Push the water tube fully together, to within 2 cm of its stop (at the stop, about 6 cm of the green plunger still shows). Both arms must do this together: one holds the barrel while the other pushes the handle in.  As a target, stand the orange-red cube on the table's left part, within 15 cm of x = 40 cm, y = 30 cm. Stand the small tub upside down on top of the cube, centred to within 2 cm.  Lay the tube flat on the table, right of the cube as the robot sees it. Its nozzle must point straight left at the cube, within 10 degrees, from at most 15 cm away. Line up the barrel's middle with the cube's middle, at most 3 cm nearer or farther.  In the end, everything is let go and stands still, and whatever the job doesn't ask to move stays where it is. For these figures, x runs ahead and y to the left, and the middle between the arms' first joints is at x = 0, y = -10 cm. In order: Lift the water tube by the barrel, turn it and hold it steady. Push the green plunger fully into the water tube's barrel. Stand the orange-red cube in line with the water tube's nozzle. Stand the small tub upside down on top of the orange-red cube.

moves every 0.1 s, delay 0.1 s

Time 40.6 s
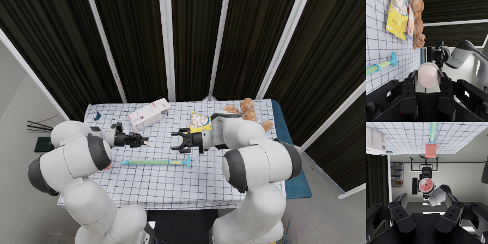C556 R480742382401515499501500400072e551638304 L448745383598519502519402501036e415641309

R531492492500500481500 L465512497501501520490
R532484491500500481500 L465505496501500518490
R530492490499500481505 L467510496500500518490
R531496491499500482505 L468512496500500518490
R532493491499500482500 L466510497500501519490
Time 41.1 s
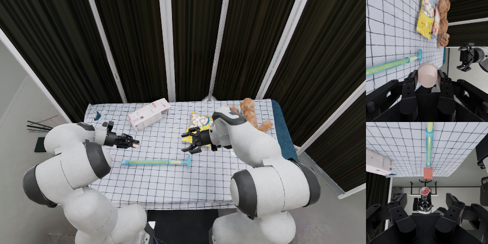C556 R496740378413549500500500400077e554634286 L430750381586551502551414500036e418637301

R532491490499500481500 L466508496500501519490
R531492491499500481500 L467510496500500519490
R530493490499500481500 L467510496500500519490
R531494490499500482500 L467510496500500519490
R532493491499500481500 L466509497500501518490
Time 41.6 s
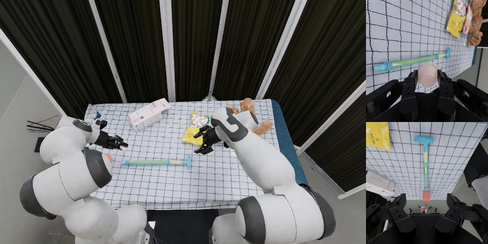C556 R513737375434575500501500400077e554633270 L412754379564577501577436501036e420635294

R532493490499500481500 L466510496500501518490
R532493491499500481500 L465510496500500519490
R532493490499500481505 L465509496500500519490
R532493490499501481505 L466508496500500519490
R532493490499501481505 L466509497500500519490
